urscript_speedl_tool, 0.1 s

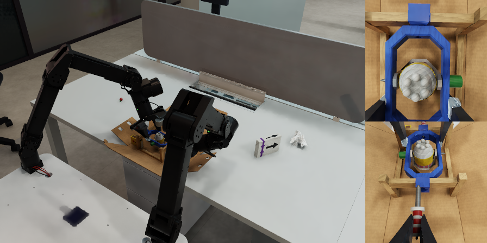R 2 760 925, -66 56 50, 61 1 79, 9. L -110 775 1017, 31 93 -21, -60 2 -80, 60. Camera 833, 0 57 82, 100 0 0

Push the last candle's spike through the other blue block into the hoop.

speedl(in_tool([-0.026, -0.001, 0.015, 0.00, 0.00, 0.00]), a=5) # right
rq_move(255) # right
speedl(in_tool([0.000, 0.000, 0.000, 0.00, 0.00, 0.00]), a=5) # left
rq_move(113) # left
